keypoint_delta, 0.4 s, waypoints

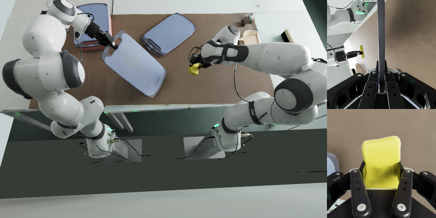R 206 944 653, -38 92 6, 92 38 -13, 51. L -261 793 677, 75 61 -27, -56 79 25, 8. Camera 1041, 1 93 36, 100 -1 0

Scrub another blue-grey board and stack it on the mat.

R542494524538517492465486503 L545364528416541468404562454
